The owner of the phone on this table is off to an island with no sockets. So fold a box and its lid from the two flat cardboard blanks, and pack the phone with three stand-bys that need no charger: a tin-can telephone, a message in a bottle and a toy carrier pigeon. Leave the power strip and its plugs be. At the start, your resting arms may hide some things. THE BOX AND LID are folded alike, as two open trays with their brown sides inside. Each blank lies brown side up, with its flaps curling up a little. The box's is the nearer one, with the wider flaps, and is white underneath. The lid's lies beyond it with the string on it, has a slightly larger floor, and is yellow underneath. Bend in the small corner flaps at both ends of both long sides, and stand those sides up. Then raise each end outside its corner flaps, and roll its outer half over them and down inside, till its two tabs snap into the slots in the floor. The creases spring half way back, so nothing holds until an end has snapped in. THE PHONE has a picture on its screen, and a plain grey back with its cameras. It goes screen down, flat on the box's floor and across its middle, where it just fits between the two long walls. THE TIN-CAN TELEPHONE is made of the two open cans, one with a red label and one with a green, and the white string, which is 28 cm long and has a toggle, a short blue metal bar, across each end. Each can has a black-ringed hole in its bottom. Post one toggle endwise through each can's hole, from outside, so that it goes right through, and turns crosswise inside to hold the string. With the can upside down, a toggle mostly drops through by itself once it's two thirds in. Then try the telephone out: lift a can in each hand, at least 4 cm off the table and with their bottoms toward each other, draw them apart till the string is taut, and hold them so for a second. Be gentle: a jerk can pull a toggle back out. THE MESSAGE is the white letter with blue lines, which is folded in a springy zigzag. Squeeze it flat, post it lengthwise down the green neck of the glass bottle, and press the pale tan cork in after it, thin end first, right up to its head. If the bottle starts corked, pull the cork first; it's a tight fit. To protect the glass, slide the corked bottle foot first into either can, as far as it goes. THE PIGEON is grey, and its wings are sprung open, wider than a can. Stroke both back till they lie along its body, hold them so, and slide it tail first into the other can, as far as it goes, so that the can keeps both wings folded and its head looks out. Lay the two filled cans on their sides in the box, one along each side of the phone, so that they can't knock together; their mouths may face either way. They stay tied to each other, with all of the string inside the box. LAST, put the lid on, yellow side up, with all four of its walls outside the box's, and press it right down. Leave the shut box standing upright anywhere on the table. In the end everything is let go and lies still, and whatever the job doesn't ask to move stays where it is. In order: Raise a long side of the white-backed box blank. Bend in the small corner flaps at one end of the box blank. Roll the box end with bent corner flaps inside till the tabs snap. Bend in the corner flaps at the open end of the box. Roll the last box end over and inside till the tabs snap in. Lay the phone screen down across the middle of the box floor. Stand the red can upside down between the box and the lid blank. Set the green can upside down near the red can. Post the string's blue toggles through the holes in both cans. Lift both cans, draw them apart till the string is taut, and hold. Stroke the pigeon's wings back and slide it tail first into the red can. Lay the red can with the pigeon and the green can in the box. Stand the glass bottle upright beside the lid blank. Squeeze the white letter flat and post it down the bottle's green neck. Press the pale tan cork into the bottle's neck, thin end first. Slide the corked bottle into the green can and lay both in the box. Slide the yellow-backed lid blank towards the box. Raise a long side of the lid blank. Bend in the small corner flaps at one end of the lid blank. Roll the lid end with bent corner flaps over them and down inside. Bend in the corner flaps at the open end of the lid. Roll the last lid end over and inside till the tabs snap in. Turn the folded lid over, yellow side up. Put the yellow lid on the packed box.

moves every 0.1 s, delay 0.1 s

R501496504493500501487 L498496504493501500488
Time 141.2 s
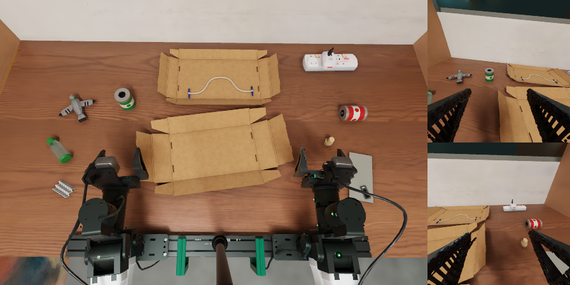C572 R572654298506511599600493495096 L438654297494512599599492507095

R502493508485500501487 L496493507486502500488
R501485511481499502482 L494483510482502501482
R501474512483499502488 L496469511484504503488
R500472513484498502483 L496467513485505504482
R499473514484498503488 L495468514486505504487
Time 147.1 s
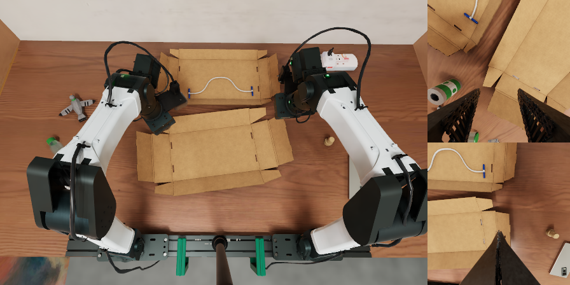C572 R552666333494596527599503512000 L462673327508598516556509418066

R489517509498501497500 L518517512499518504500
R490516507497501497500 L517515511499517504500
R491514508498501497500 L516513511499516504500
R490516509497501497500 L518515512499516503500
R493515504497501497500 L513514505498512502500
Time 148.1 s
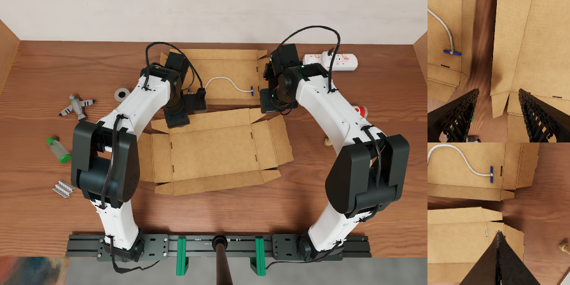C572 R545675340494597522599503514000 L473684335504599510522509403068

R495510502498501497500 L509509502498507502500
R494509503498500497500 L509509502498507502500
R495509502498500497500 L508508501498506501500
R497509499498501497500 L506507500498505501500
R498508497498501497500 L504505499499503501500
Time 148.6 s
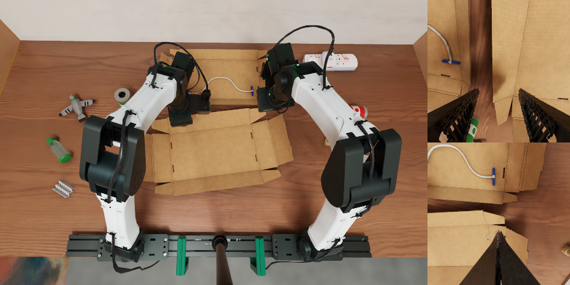C572 R544677342494597522599503515000 L475686337503600508515507401068

R498507497498501497500 L504504499
R498507497498501497500 L504504499
R498507497498501497500 L503504498
R498507497498501497500 L503504498
R498507497498501497500 L503504498
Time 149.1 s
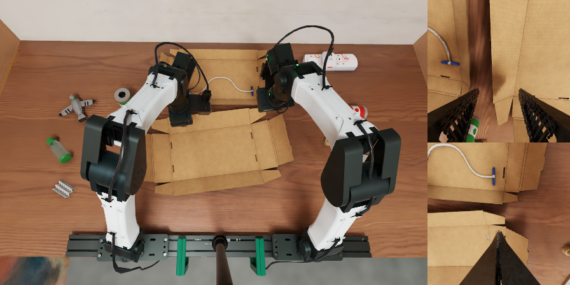C572 R544677342494597522599503515000 L475686337502600508515508401068

R499506497498501497500 L503504498
R501503498 L503504498
R502501498 L503504498
R502500499 L502504498
R501500499 L501502499
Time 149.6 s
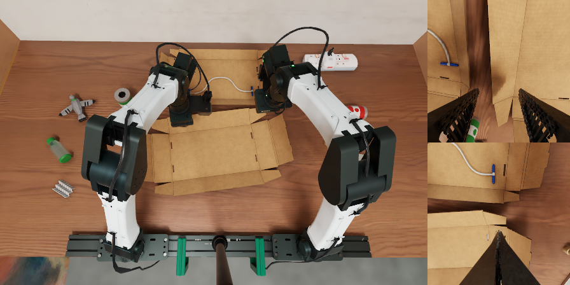C572 R543678342496598520599501514000 L476686336502600508514507401068

L500502499
R501501498
R501501498
R501501498
R501501498
R501501498
R501501498
R501501498
R501501498
R501501498
hold
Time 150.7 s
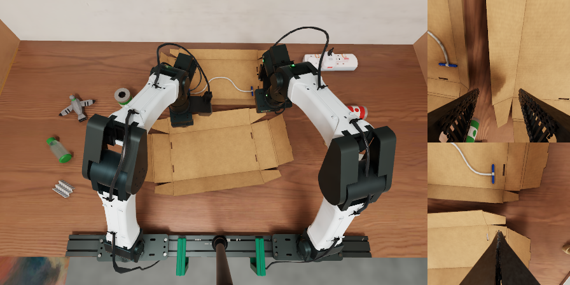C572 R543678342497598520599501514000 L476687336502600507514507401068

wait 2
L501504498499500500500
L501508497498500500500
L501511496497500501500
L501512496497500501500
L501512496
L501512497498500501500
L500513498498499500500
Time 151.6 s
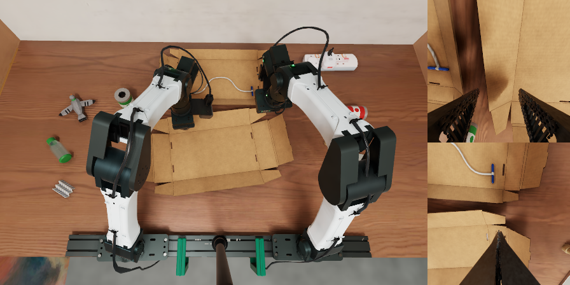C572 R543678342497598520599501514000 L476690335501600504513504401068

L499515497497499501500
L499511498
L499509499
L500508500
L500508499499499500500
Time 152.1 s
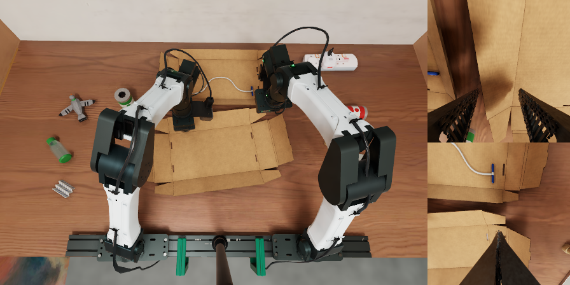C572 R543678342497598520599501514000 L476694335500600502513502401068

L499510498
L499512498
L499510498498499500500
L499507498
L499504498
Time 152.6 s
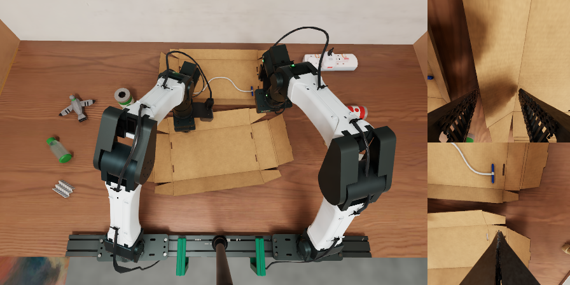C572 R543678342497598520599501514000 L476697335500600501513501401068

L499502499
hold
L500501497500499500489
L500501495500499500489
L500501494500499500488
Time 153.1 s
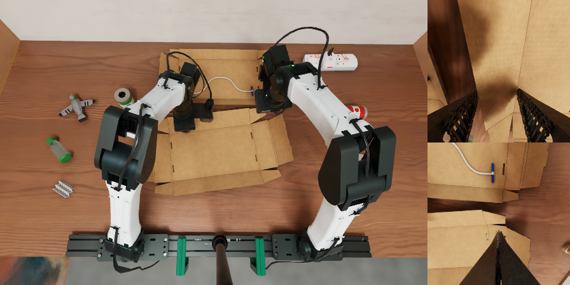C572 R543678341497598520599501514000 L476698335500600500512500401058

L500500494500499500493
L500499494500499500492
L499498495500499500494
L499498494500499500490
L500498493500499500492
